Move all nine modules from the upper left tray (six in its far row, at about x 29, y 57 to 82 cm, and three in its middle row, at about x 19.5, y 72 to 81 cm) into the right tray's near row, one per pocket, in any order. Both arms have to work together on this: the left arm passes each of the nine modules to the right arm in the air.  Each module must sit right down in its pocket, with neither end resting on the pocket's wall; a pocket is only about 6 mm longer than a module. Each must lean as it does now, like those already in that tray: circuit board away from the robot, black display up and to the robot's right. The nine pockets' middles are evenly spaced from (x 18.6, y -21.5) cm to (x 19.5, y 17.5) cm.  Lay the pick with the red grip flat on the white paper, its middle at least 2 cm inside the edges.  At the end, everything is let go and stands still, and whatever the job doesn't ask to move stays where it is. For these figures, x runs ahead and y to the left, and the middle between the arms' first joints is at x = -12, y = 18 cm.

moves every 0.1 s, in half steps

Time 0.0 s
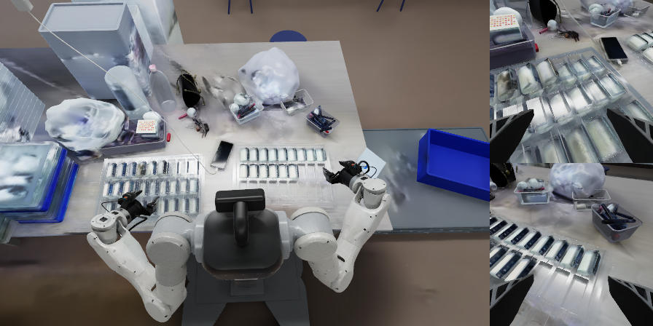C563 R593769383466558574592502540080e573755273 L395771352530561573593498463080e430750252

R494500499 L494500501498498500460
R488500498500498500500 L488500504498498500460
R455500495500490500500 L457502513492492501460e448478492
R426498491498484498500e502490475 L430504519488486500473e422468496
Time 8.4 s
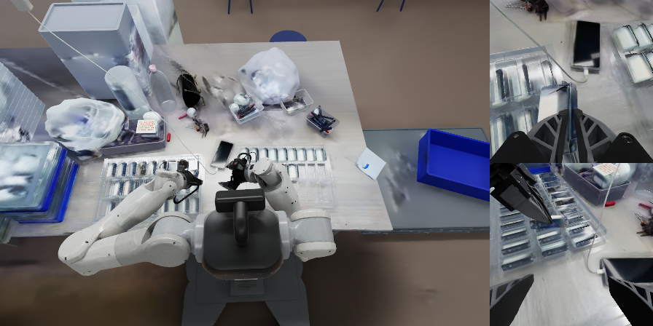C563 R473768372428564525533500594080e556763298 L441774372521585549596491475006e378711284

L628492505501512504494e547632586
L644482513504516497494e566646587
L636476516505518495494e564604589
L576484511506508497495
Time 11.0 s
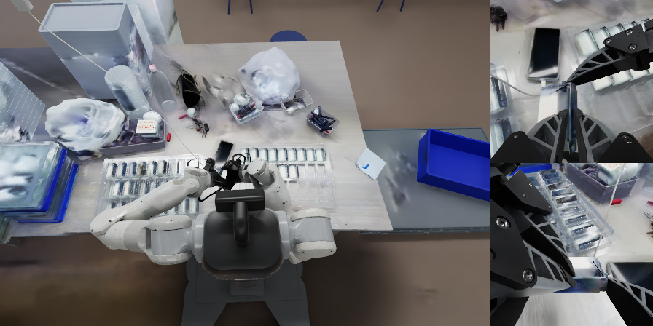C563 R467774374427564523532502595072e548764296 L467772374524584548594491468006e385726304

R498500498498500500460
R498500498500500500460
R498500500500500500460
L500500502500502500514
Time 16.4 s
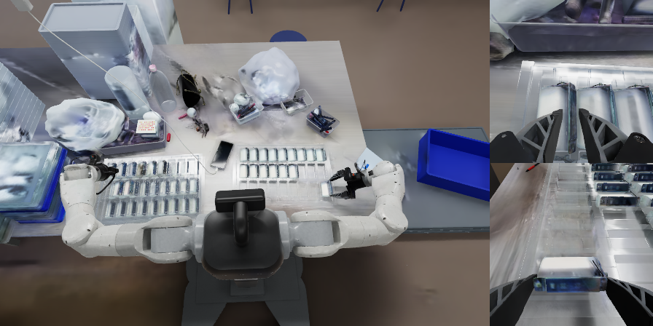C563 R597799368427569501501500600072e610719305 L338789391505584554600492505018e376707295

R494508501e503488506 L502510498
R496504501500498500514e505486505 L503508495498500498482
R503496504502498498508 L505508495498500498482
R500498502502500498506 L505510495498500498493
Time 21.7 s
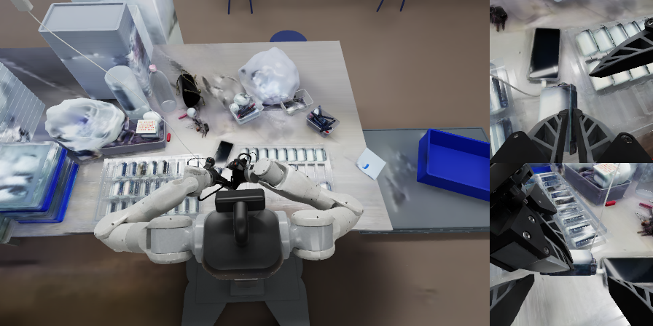C563 R473769373427564525533500595078e588742322 L466771374524585547594491467006e387730303

R496504501
R488508502498500500500
R481510505496498503500 Le491482507
R483508505e496486525 Le489478508
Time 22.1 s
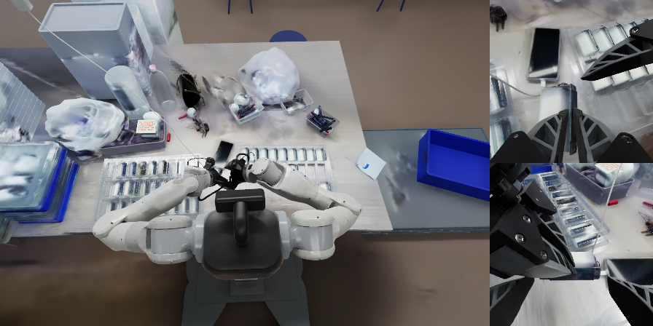C563 R471771373427564523532503595078e587742323 L466771374524585547594491468006e386728304

R488506504498498500500e502480526
R497504509
R495504509
R490506503
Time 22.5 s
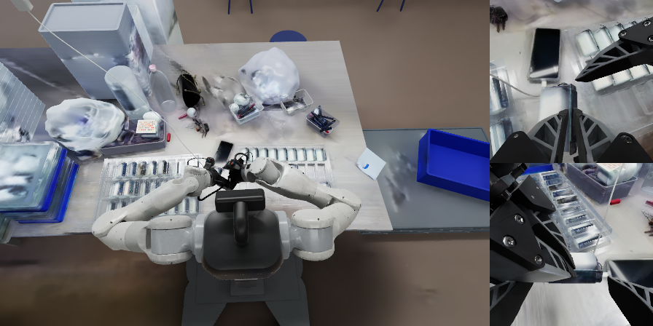C563 R469772373427564522531503595078e587740326 L466771374524585547594491467006e385727304

R486508504 Le491482505
R486508504e499488518 Le491480505
R488506502e501484520
R497502507
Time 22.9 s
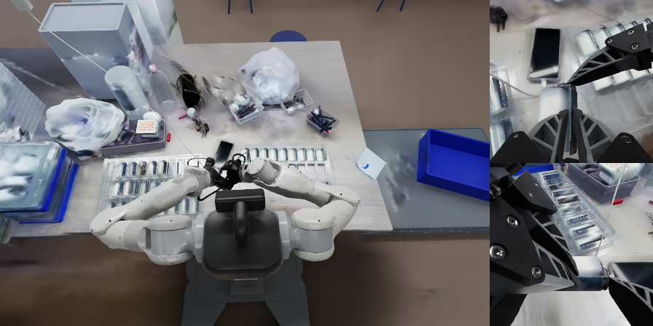C563 R467773374427564522531503595078e586739329 L466771374524585547594491467006e385726305

R499500506
R500500502500500500460
R498500500498500500460
R498500500500500500460
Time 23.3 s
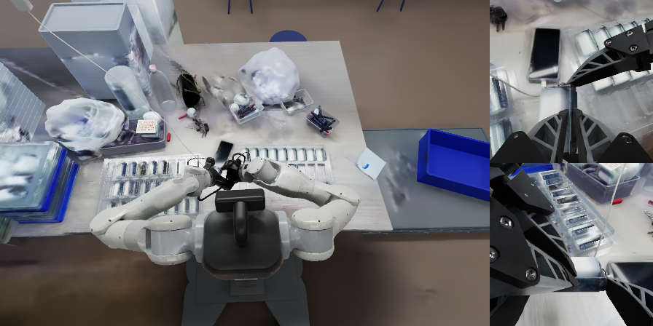C563 R467773374427564522531503595072e586738329 L466771374524585547594491467006e385725305

R500500500500500500460
R500500500500500500460
L500502500500500500514
L500502500500500500506
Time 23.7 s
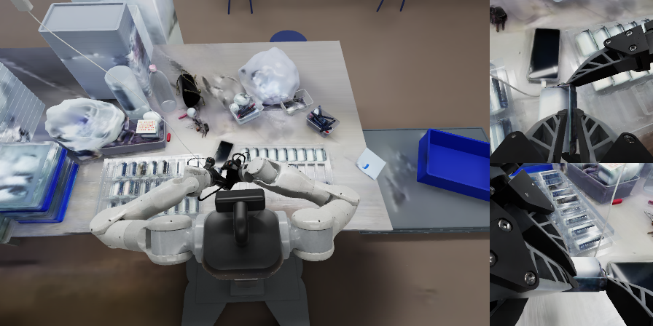C563 R467773374427564522531503595072e586738329 L466771374525585547594491467011e384725305

hold
hold
hold
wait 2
L498494500
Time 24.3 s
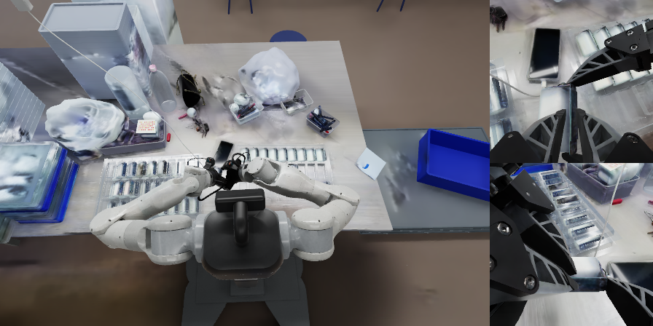C563 R467773374427564522531503595072e586738329 L466772374524585547594491467012e384725305

L496488501
R506500499e514480510 L486476504
R514502500e520472509 L479470505
R551504504504498499490 L450482504502496500507e465434469
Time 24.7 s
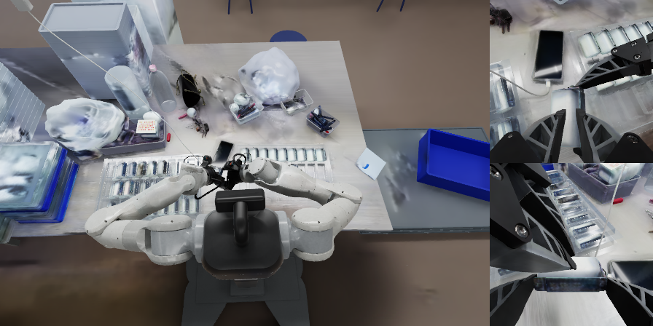C563 R469773373426563521530504595072e589734329 L463768374525585547594490468013e382719303

R579508502502494500490 L425498499502494500507e455406446
R617522500501494496490 L390510496501490504505
R638522501501494496490 L375514491500488502500
R652526499501494494490 L363516490499486504500
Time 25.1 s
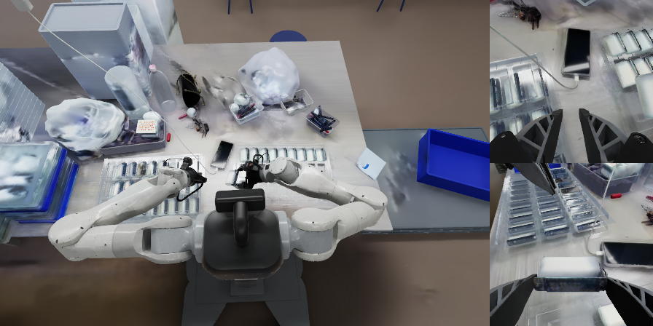C563 R489775372423562516523503597072e603722320 L442769374523584550596489474019e375692290

R654528499501494494490 L361518489497486507500
R654528499501494494490e550430428 L363518488499486504500
R652528499501496494490e537438434 L362518486498486502500e527400480
R649530494499496494490 L362518486498486502500e525426490
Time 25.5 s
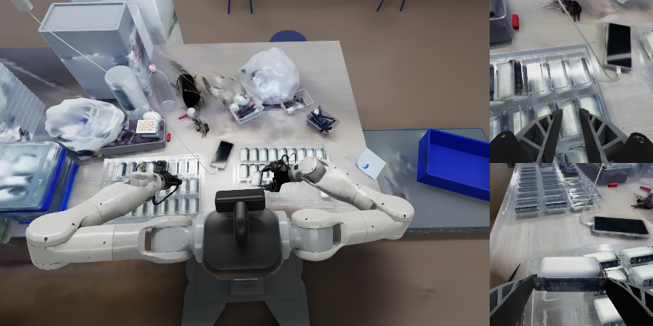C563 R518779372423562512517501599072e613709308 L415772372518584552598489483019e378668284

R650530489497494494490 L363518488499486504500
R649526496499494496490 L363518488499486504500
R647524496499494496490 L365518488498486502500
R645524494499494496490 L365518488498486502500
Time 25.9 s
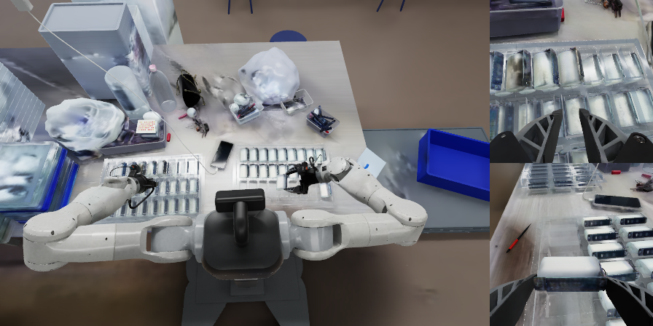C563 R546783370423563507509501600072e615700302 L388775370512584553599490492019e381663283

R643522497501494496490 L365516490498486502500
R641528495499494496490 L367520492500486502500
R639530495500492498490 L369526491500486500500
R615532497500494498490 L389532490498488500500
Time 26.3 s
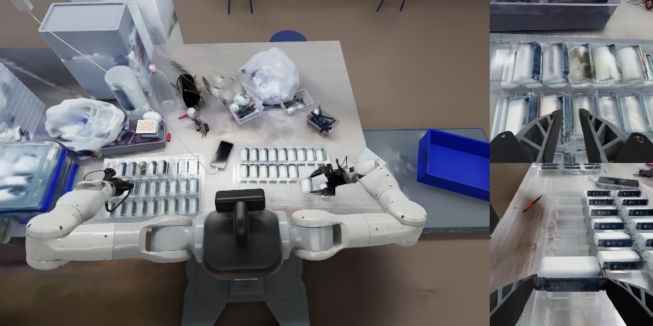C563 R575788368423564502503500600072e615701302 L361779368507584553600491501019e379667284

R591534500500496500490 L406532492498490502500
R551522502 L446522494500494500500
R523512507 L473512496
R507502503 L492506501
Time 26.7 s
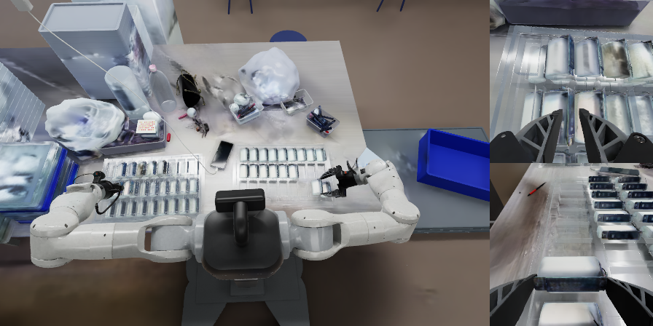C563 R585792368423564501501500600072e614706305 L351783367505584554600492505019e377672286

L498504500
hold
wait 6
R500502500 L502504502
R500504500 L502506502
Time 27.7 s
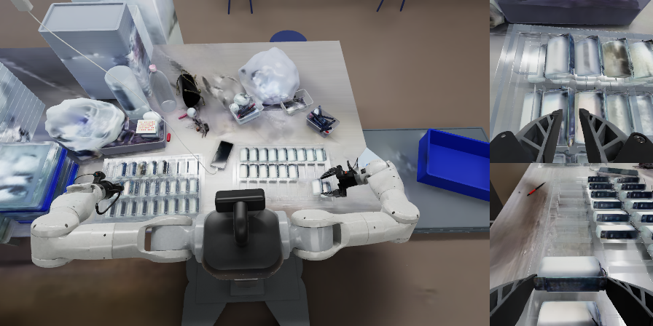C563 R585792368423564501501500600072e614707305 L351784367505584553599491505019e377673286

R500512500 L500516502
R500520500 L499524504
R498528500 L500526502
R498532498 L500522502
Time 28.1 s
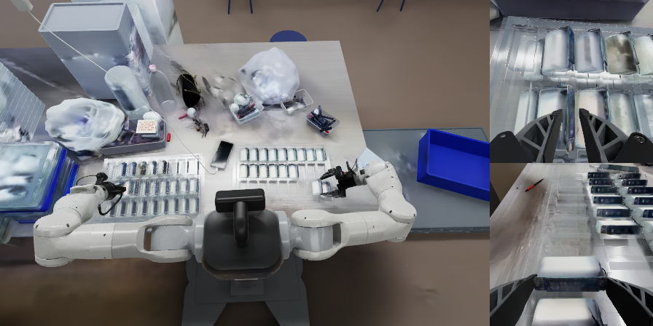C563 R585796369423564501501500600072e613709306 L351788368505584553599491505019e376676287

R498530498 L500516500
R497528496 L500514500
R496518499 L500510500
R495512497 L502510498
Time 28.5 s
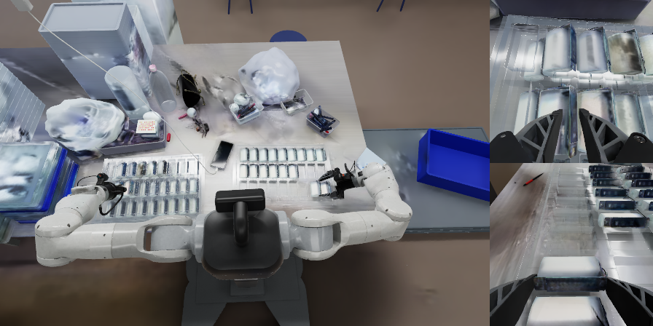C563 R585800369423564501501500600072e612712308 L351789369505584554600492505019e376678287

R500506498500500498514 L503510495498500498481
R501504496500500498508 L505508495498500498481
R499502496500500500506 L507510495498500498492
R501502496 L505506491498500500494
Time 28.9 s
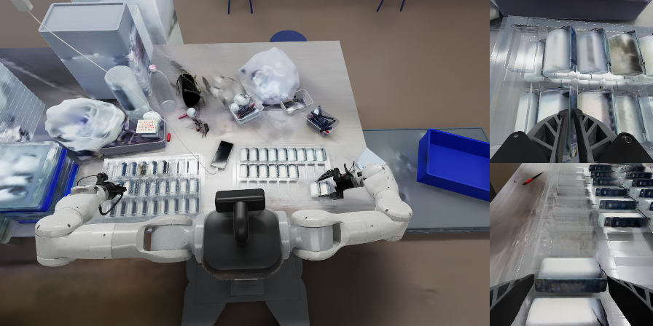C563 R584800369423564501501499600078e612712308 L351789369505584554600491504006e376678287

R502502498 L505506491498500500494
L505506493498500498495
R504500499 L504504497
R504496499 L504500501
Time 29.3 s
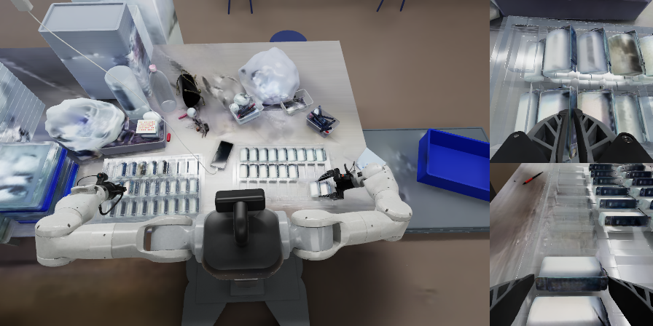C563 R585800369423564501501500600078e612712308 L351789369505584554600491505006e376678287

R508488499 L503498506
R512482500 L503494508
R514478502 L503490508
R513476504 L503488506
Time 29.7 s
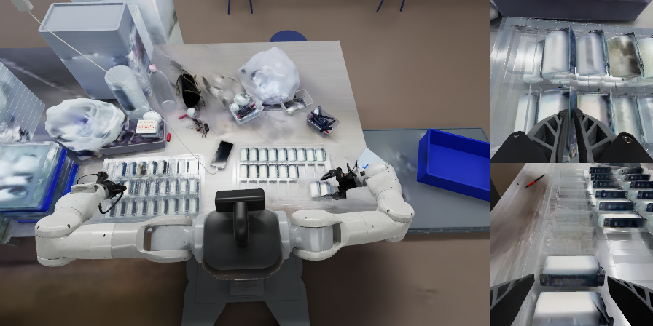C563 R587797368423564501501500600078e613710307 L351788370505584553599491505006e376678287

R507470503 L501484504
R503466504 L498480502
R496466503 L498482502
R490470503 L500486502
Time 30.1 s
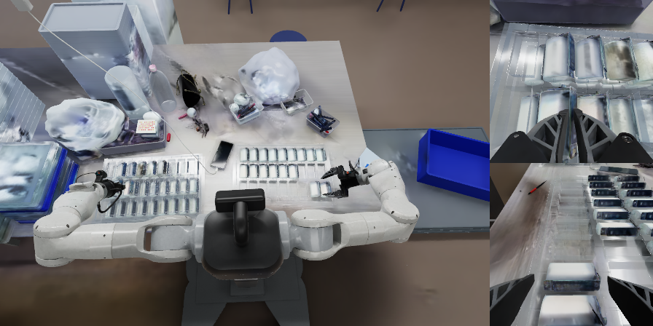C563 R586792368423564501501500600078e614706305 L351786370505584553599491505006e376675287

R458474504500504500500 L500478502
R432476504500506500500 L500468502
R404474494500506500500 L505456503
R388472497500508500500 L512450502
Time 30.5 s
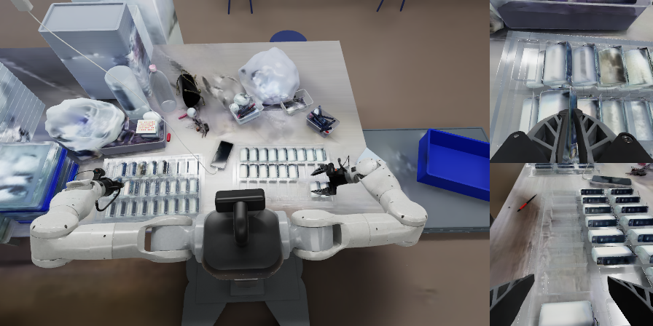C563 R570786370423564506507500600078e616700301 L352779370505584553599491505006e378671285

R378470494500506500500 L543460504500504502495
R376470494500508500500 L572474505500508502495
R376468496500508500500 L608486506500512498495
R374466499500506500500 L622490506500512500495
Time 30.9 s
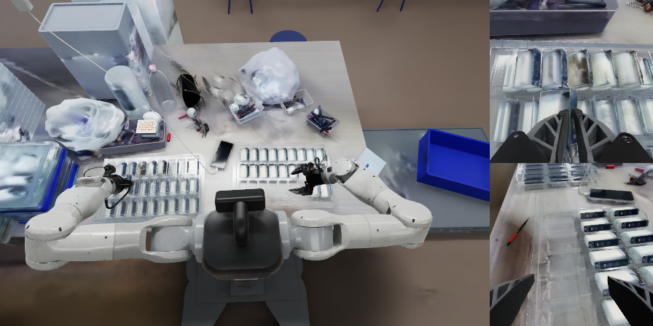C563 R546781370425565511515501599078e616697300 L368775370507585552600492499006e380665284

R373464501502506502500 L634492506502512500495
R367462502503506504500 L636490506502514498495
R366462500503508504500 L634490506500514498495
R363462501503508504500 L632490506500514500495
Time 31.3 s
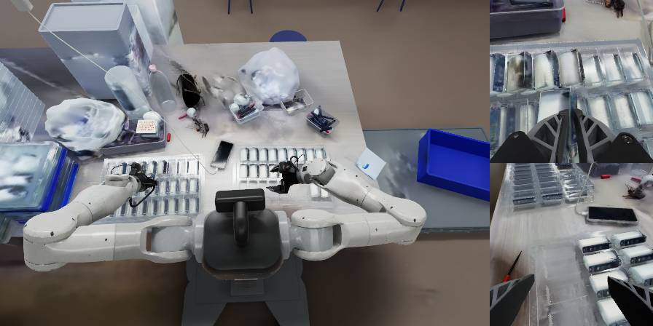C563 R521776370427566518523500597078e614703304 L395774371512585552599492490006e380664283

R362462499501506504500 L639492507502514498495e492516515
R361458501503504506500 L640492505502514498495e487530520
R359458501503506506500e445614553 L638494501500514498495
R358458499501506506500e426624558 L638494503499514496495
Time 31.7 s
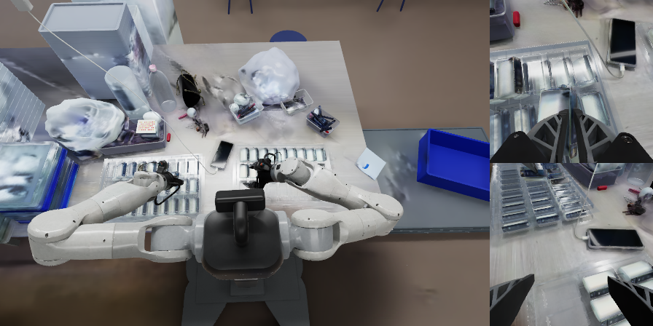C563 R496770372430567524531498595078e607720314 L422773372516585550598492482006e377674287

R369468489499504508500 L638492505502514498495
R385470491501502508500 L640492505502514498495
R419484498501500506500 L640490505501514496495
R443498500 L641488507501514494495
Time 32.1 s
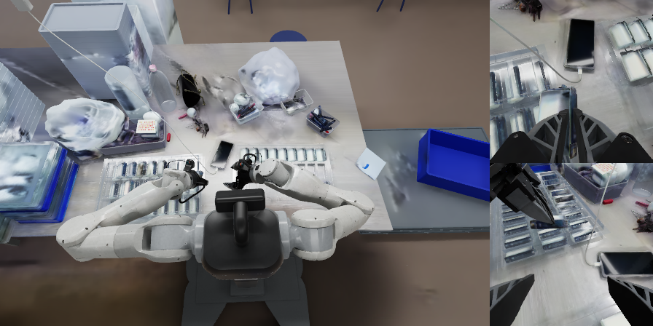C563 R478767371428565525533500594078e594735322 L448773373520585548596493473006e376706293

R467508507 L623486508501512494495
R473510506e485496524 L604488507503510495495e561616554
R483506507e495486523 L561492505502506498495
R493498509 L533496501
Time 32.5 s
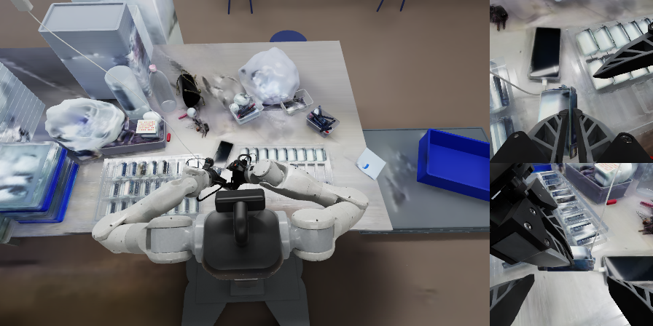C563 R473769372428565525533500594078e591735326 L466771374525585547594491467006e386729302

R497496507 L507498503
Le497492507
R498498502 Le495490505
R498498502
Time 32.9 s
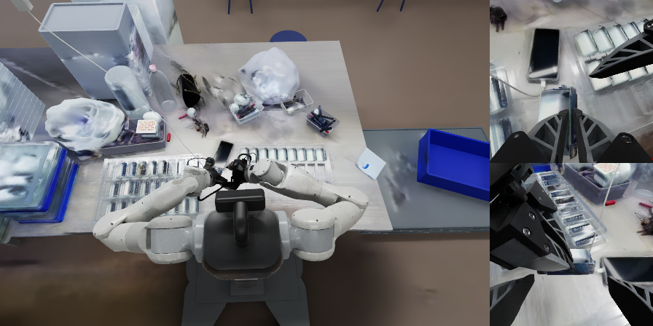C563 R473769372428565525533500594078e591735326 L467771374525584547594491467006e386729303

hold
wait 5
R496500501
R494502499498500500500
R488506500496498501500
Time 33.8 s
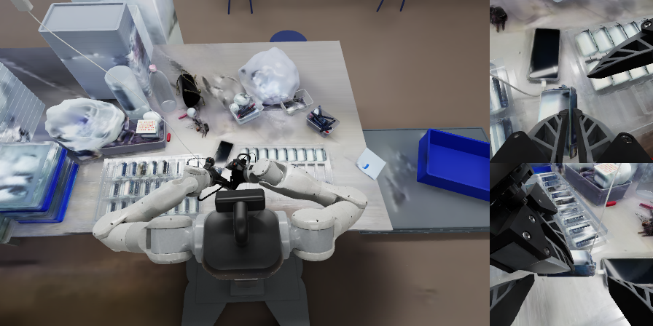C563 R472769372427564525532500595078e590735327 L466771374525585547594491467006e386728303

R482510499494498501500e491492520
R484506500e495488521 Le491482509
R491500505498498500500 Le489480510
R493502505
